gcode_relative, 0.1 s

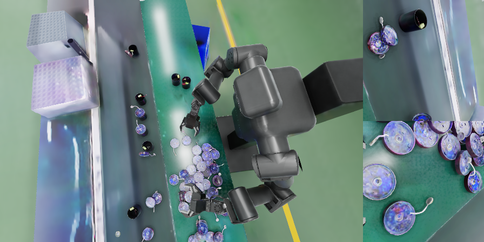R 271 -11 71, 26 55 -79, 91 -42 0, 77. L 358 331 172, 80 -21 -57, -26 -96 -2, 107. Camera 339 204 1071, -3 -28 -96, -99 12 0

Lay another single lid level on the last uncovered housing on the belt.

T1 G91 G1 X0.1 Y0.6 Z-0.9 A0.0 B0.0 C0.0 S76.6
